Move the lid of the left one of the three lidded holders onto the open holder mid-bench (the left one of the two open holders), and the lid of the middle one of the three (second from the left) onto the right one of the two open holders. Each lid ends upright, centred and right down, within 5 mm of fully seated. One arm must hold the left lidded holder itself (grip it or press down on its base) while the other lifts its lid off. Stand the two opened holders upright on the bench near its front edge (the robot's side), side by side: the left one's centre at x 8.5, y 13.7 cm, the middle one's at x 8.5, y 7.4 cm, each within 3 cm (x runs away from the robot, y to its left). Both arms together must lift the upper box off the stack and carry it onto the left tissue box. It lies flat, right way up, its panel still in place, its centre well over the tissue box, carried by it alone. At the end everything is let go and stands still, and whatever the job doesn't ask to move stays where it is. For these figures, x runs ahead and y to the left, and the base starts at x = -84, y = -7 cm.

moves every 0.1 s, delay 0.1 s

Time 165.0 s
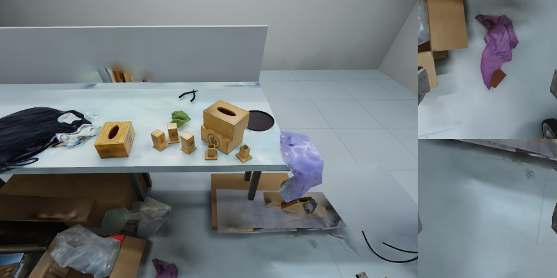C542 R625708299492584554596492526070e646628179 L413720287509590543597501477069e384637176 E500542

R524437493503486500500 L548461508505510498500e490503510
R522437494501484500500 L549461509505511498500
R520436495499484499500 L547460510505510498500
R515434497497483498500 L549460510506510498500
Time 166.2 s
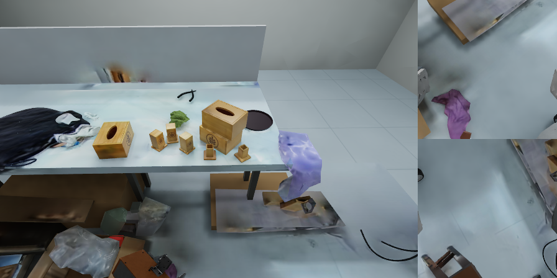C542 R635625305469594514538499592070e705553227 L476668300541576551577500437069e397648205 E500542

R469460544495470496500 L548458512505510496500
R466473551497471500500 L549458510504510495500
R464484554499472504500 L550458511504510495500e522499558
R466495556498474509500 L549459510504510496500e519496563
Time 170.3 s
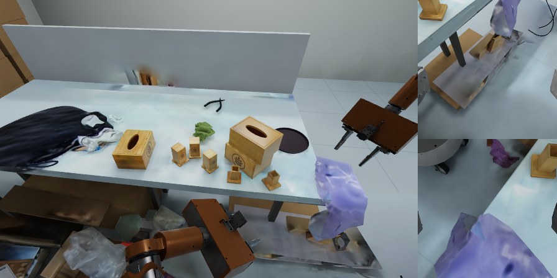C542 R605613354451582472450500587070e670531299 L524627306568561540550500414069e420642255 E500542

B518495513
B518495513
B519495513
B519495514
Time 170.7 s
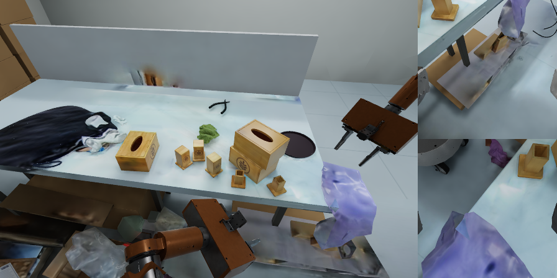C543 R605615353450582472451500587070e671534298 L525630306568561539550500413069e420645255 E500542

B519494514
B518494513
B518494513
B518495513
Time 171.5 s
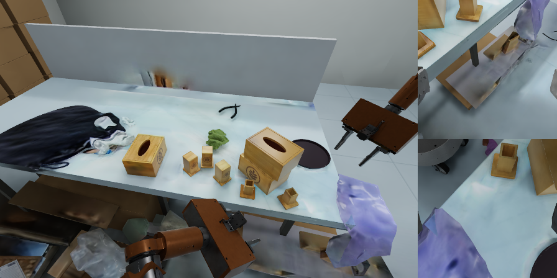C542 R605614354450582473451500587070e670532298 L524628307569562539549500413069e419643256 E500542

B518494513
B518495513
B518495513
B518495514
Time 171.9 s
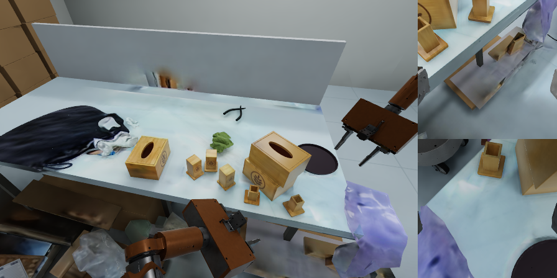C543 R603613355451582472451500587070e668531299 L522627307568561539550500413069e417643256 E500542

B518495514
B518495513
B518495513
B519494513
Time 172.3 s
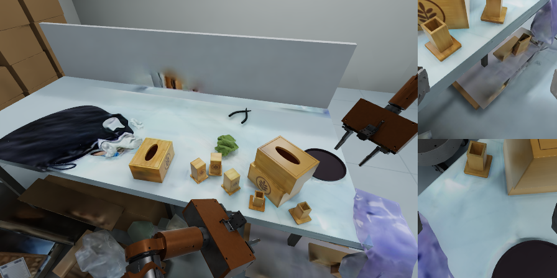C542 R606612353451582472451500587070e672530298 L525626306568562539550500413069e421641254 E500542

B519495513
B519495513
B519495513
B518495513
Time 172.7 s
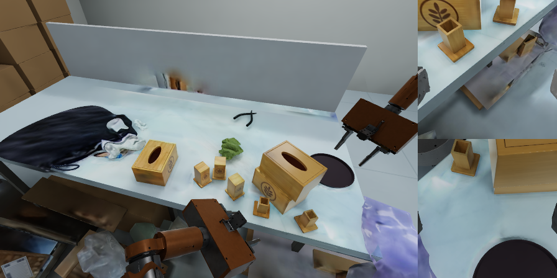C542 R604612354450582472451500587070e669531299 L523627307568562539550500413069e419642256 E500542

B518495513
B518495513
B519495513
B519496513
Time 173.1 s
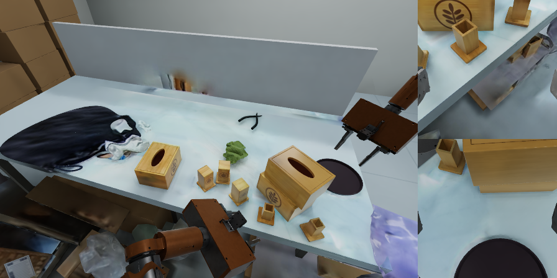C542 R605614354450582472451500587070e670533299 L524629307568562539550500413069e419644256 E500542

B519496513
B519496513
B519496514
B519496514
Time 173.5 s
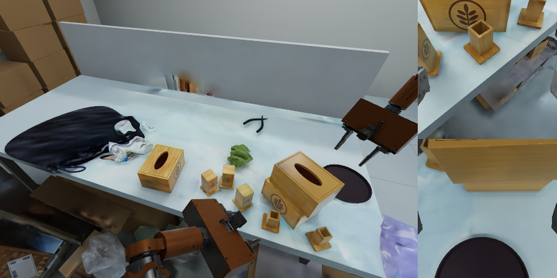C543 R607613352450582472451500587070e672532297 L526628305568562539550500413069e422643254 E500542

B514497510
B509499506
hold
hold
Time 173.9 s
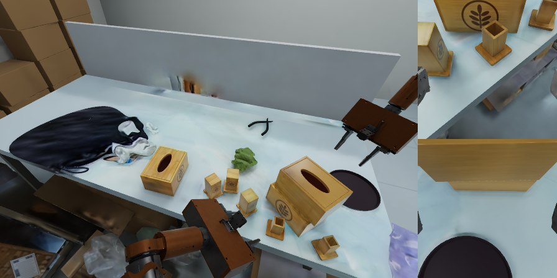C542 R604610353450582472451500587070e670529297 L524625306568562539550500413069e419640255 E500542

hold
hold
hold
E363552
E363553
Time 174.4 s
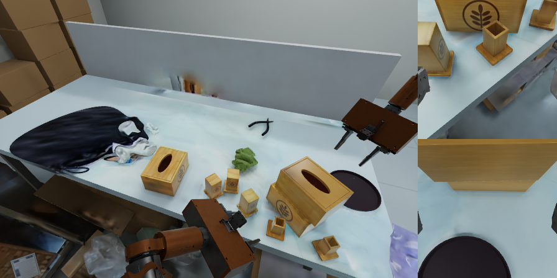C542 R605610353450582472451500587070e670529297 L524625306569562539550500413069e419640254 E497544

E409519
E475501
hold
hold
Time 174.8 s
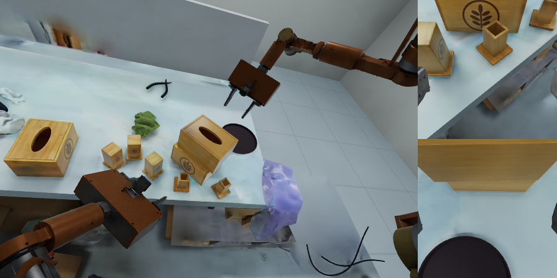C548 R553616384465582456421500562070e634534358 L496630310549562562579500439069e418645223 E473553

R499504499 L504501506
R498507498 L508502512
R496513495 L517503523e495488528
R495519493 L524504533499500501500e495481539
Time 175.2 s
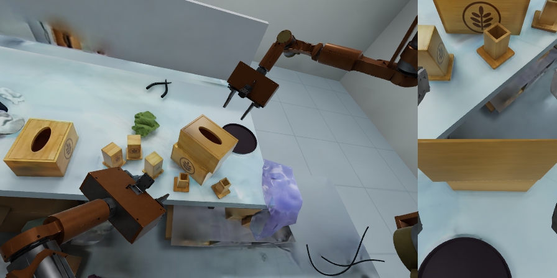C548 R552618384465582456422500562070e634535359 L499631314548562562579500439069e419644226 E473553

R494525491 L529504542
R492528490499500499500 L533505547
R493525491 L531503542500501501500e508472540
R494522492 L527503537e502469541
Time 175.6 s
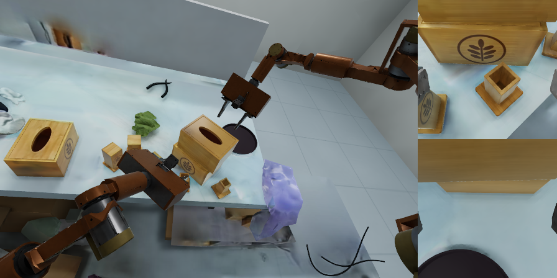C548 R549628380465582455422501562070e632539360 L512634331548563561579500439069e423635241 E473553

R496515495 L519500527500500501500
R498510496 L510501519
R499505498 L506500508e497489513
L502499502e493493509
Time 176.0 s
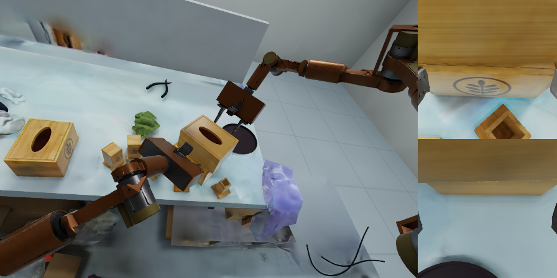C548 R548634378465582455422501562070e631541360 L519634341547564561579500439069e425627252 E473553

hold
hold
hold
R495500493 L505500506
R490500486 L510500513
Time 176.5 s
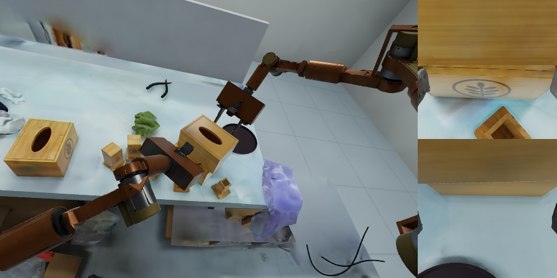C548 R547634378465582455421501562070e631541360 L519634342547564561579501439069e423625254 E473553

R492499488 L509499511e496484517
R495499494 L506498506e490484518
R497497496 L503497505
R497496496 L502495505
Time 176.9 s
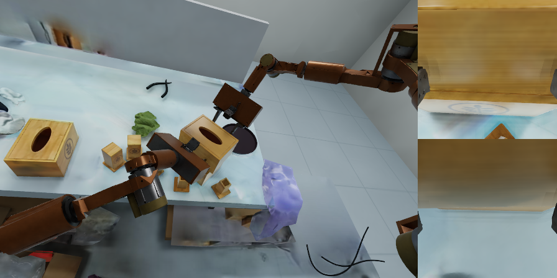C548 R544634374465582455421500562070e631541360 L523633346547564561579500439069e423619259 E473553

R497494496 L503494504e494487512
R497492496 L503492504e492484515
R497494498 L501494503
R498498498 L501497502
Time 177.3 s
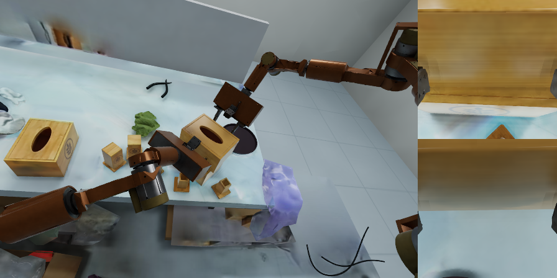C548 R544633374466583457421500562070e631539360 L523633347546565560579501439069e421615263 E473553

R499499497 L501498501
R499498498 L501498501
R498498498 L501498501
R498499497 L501498500
R499499497 L501498501
R498499498 L501498501
R497490497 L500489501
R495480496 L499481502
R482482495499503500500 L484482501500503499500
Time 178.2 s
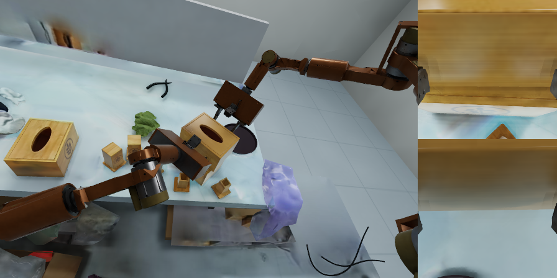C548 R544630374466584457422500562070e631538360 L523631347546566560579501438069e419614264 E473553

R469487492499505500500 L470486500500505499500e461491510
R456493489499506501500 L454492500501506500500e446496505
R447497488499507501500 L443496499501507500500
R443498487499508500500 L439499499500507499500
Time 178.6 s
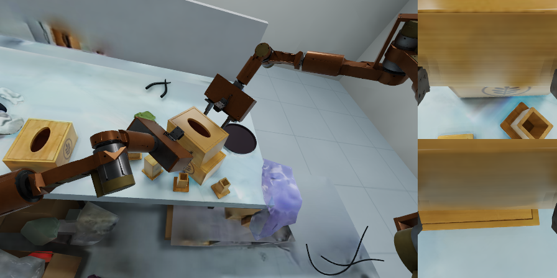C547 R529622372463584459426500567070e624533363 L506622346550566556574501433069e403608265 E473553

R442498487499508500500 L439499498500507499500
R442498487499508501500 L439498498501508499500
R442498486499508501500 L440498498501508499500
R443498486499507500500 L440498498500507499500e455499480
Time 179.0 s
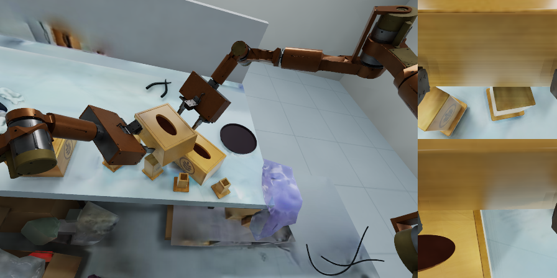C548 R507627368458584465436500577070e610537364 L481627345557566549565501424069e379612261 E473553

R442498486500507500500 L441498498500507499500e460499480
R441498486500508501500 L442498497500508499500
R442498486499508501500 L441498498500508499500
R442498486499507501500 L441498499500507499500
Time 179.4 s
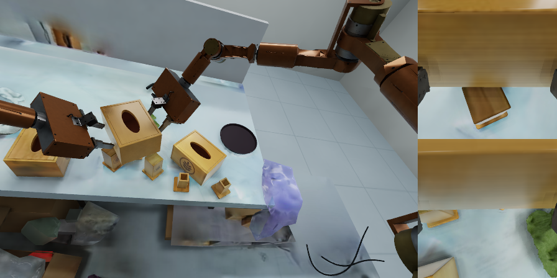C548 R483627364454584470446500584070e592538364 L454627345563566541555501416069e360610253 E473553

R442498486500507501500 L442497498501507499500
R441498485500508500500 L442497498501508499500e479495485
R441499485499508500500 L442498498500508500500e484495489
R442500486499507501500 L445498498500507499500
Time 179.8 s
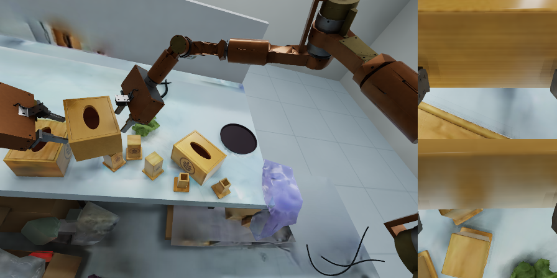C548 R459627360451584476456500590070e572540360 L428626344567566534544501410069e348606247 E473553

R443501486500507501500 L446499498500507499500
R446503487500508501500 L449502498500508499500
R449505487500507501500 L453504498500507499500
R461504490500505501500 L466503499500505499500
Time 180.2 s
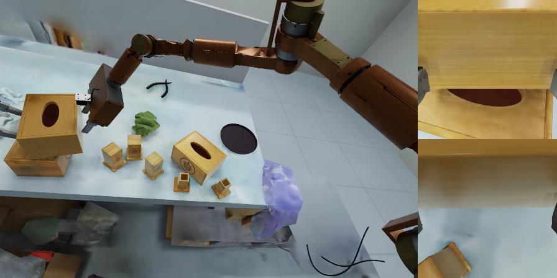C548 R436629355448584482467500594070e553543353 L403627343571566526534501406069e342602244 E473553

R472502493500503501500 L478501500500503499500e501499503
R485500495 L492499500e503502502
R495499497 L502498500
R498498499 L504498500
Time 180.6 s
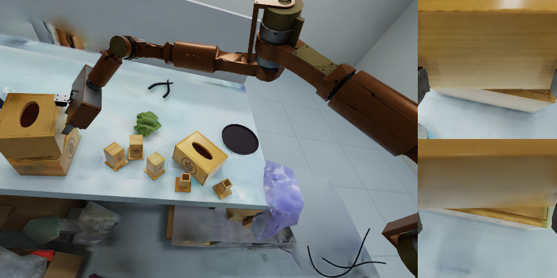C548 R426630353447584484471499596070e544546348 L394629343572566523530501405069e342601245 E473553

R497498499 L504498500
R497498498 L504498501
R497498498 L504498501
R497498498 L504498500
R498498498 L504498500
R498504498 L504503500
R498509499 L504509501
R498509499 L504509501
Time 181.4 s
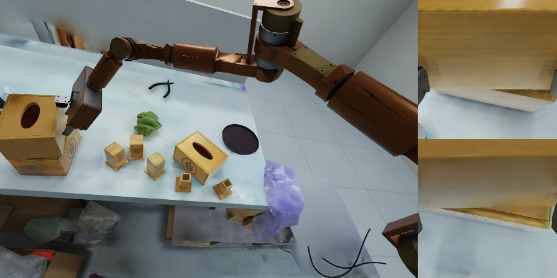C548 R427632354447584484471499596070e544547348 L394630343572566523530501405069e342601245 E473553

R498507498 L503507500
R499505498 L502505500
R500503500 L502503500
R501502500 L501502499
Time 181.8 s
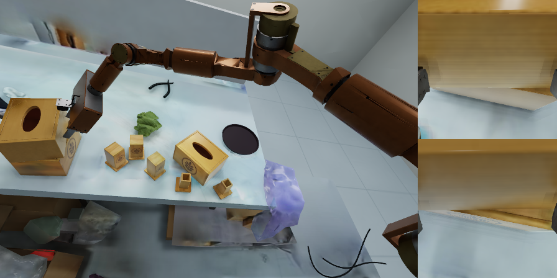C548 R426634354447583484470499596070e544549348 L394633343572566523530501405069e342602244 E473553

R502502500 L500502499
R503502501 L498501499
R504501500 L497501499
R510499502 L492499497
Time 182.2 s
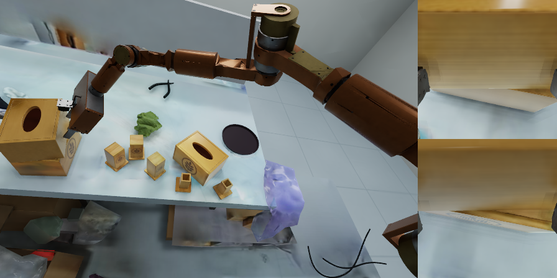C548 R427634353445582484471499596070e545549349 L394633343573564523530501405069e342603244 E473553

R516498505 L486498495
R520491507 L481492493
R524485509 L477485492
R520485507 L480485494
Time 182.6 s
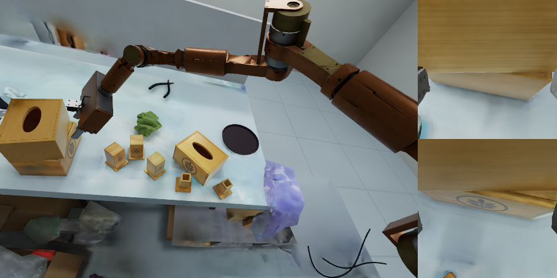C548 R433632354445582483470500595070e551546352 L388631340573564522529500404069e340601242 E473553

R515487507 L485487496
R507493504 L492493498
R502499502 L498499500e502503501
Le503504502
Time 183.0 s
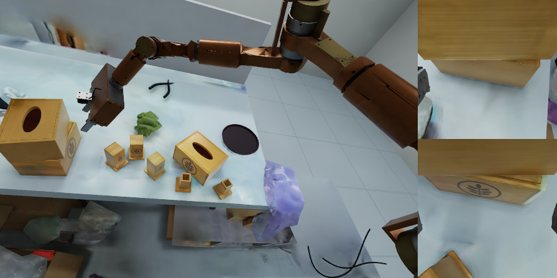C548 R438627356445582484470499595070e557542355 L383627339573564523529501404069e337599241 E473553

hold
hold
hold
R503502499500505497492 L503504492500494501500
R507504497501510495492 L505508485500488502500
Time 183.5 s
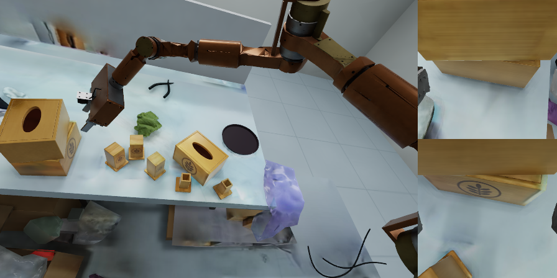C548 R439627357446582484472500596067e557540355 L383626339573564524531501405069e337601239 E473553

R513508494502519491500 L510520471500478501500
R516509493502526487500 L513529460499469500500
R521513490501529484500 L524536456503467496500
R521512489500532483500 L531542456508467493500
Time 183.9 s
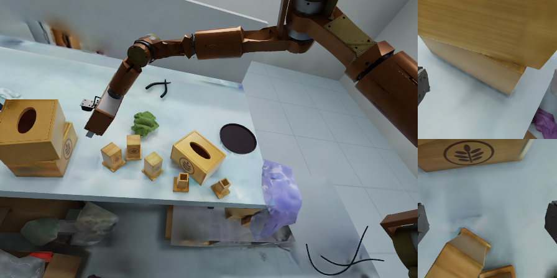C547 R444628353457590501505501600062e550524350 L387631326558563551566500425069e332608210 E473553

R520512489498529484500 L540542461509471492500e545559417
R517512488496528487500 L549539468510475493500e587578428
R512508492496520491500 L559528478511478494500
R508505494497512494500 L564522481510480495500e637561446
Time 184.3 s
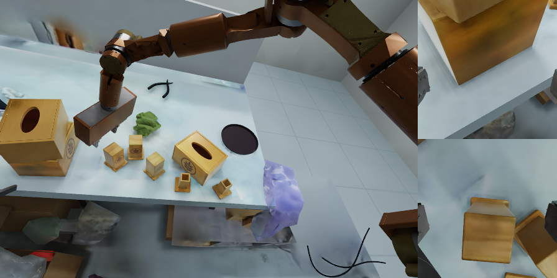C548 R453636349481598511548500588062e539521339 L405650313536549579591501458070e354635179 E473553

R504503497499506497500 L568518483507483495500
L567512487506484497500
L567508488503485498500
L569506489501486498500
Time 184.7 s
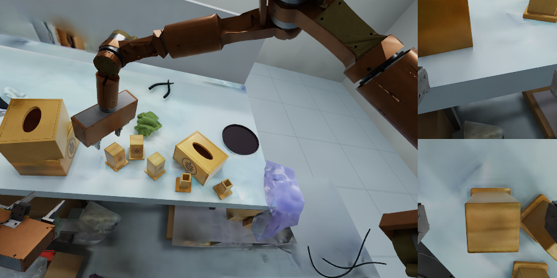C548 R455637349486598511555499583062e537522338 L432656307516538591598501482070e410650160 E473553

L564503491500488498500e582474483
L559500492500489498500e523490496
L540501494500493502500
L524500496500495502500
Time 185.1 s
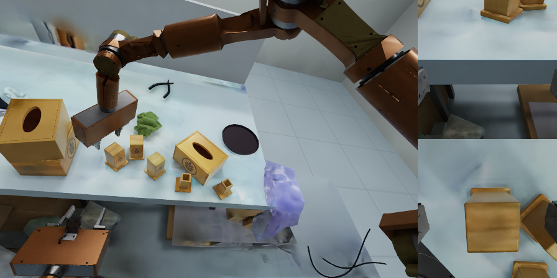C548 R455637349486598511555499583062e537522338 L456657303500537593600499501070e441643153 E473553

L512500498e495503504
L503501500e493504503
hold
hold
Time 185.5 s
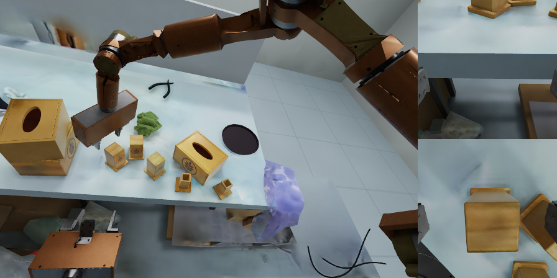C548 R455637349486598511555499583062e537522338 L461658302496537593600500504070e441643154 E473553

hold
R502506500
R504513500
R504521500
R503526500
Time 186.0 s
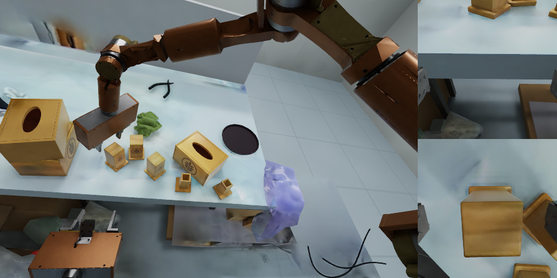C548 R456641348486598511555499583062e537524338 L461658302496537593600500504070e441643154 E473553

R502523500
R501518500
R500510499
R500503500
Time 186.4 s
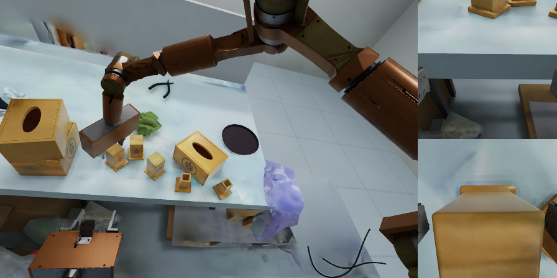C548 R457650348486598510555499583062e536529339 L461658302496537593600500504070e441643154 E473553

hold
hold
R500500500500500500476
R500500500500500500476
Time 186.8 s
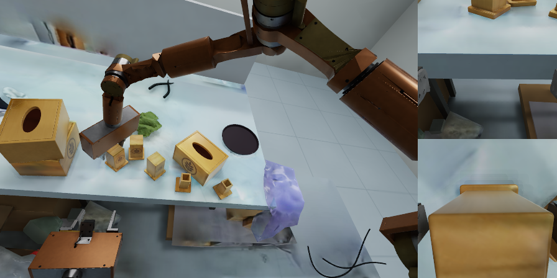C548 R457650348486599510555499583053e536530339 L461658302496537593600500504070e441643154 E473553

R500500500500500500495
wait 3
R500500500500500500507
hold
R501500494499495500500 L500500503
R502500487499489501500 L500501506
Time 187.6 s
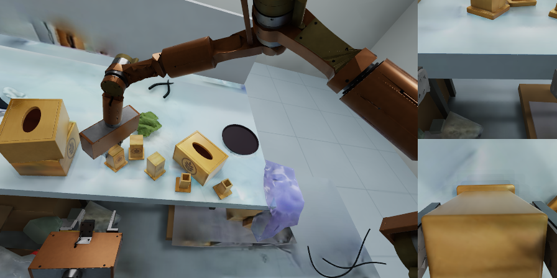C548 R457650348486598510554499584042e536530339 L461658302496537593600500504070e440643155 E473553

R503500483500485500500 L500502510e477513518
R503500480500483500500 L499503513e469516525
R502500479500482500500 L499502518
R502500478500481500500 L498503521
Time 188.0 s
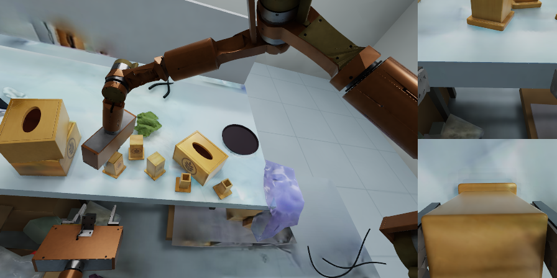C548 R458650340484598506533499594042e537529340 L461659307496537593600500505070e434647162 E473553

R503500479500482500500 L499503518e478510527
R503500479500482500500 L499502515e471511528
R502500482500484500500 L499500512
R502500485500487500500 L498501508
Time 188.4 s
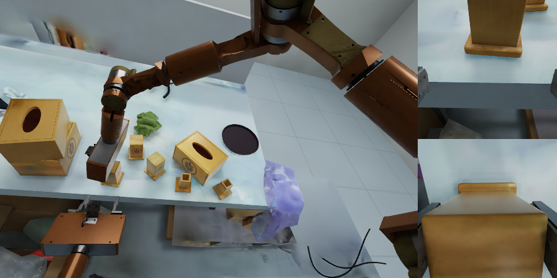C548 R458650331483599502505499600042e538529341 L460660314496537593600500505070e427651172 E473553

R501500492500494500500 L500501504e486503511
Le486503508
hold
hold
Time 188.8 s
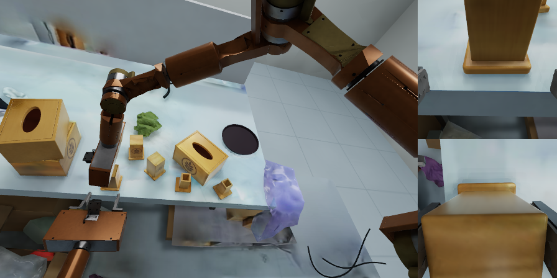C548 R459650328483599500496499600042e538529341 L460660316496537593600500504070e423652176 E473553

hold
L501501508
L502501515
L502502521e486503531
L502503524500499500500e483503537
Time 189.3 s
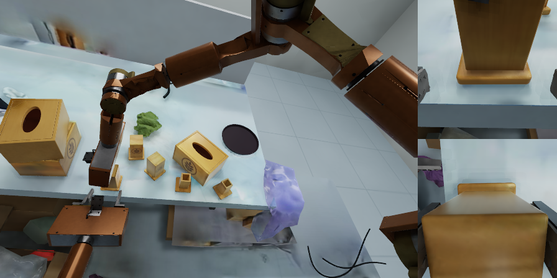C548 R459650328483599500496499600042e538529341 L461661320496537593600499504070e423652180 E473553

L501503518
L500504512
L500504505e490500511
Le491500508
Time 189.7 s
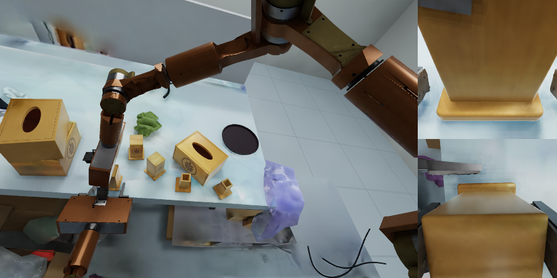C548 R459650328483599500496499600042e538529341 L462662326495537593600500505070e419653190 E473553

hold
hold
hold
L500500501500500500480
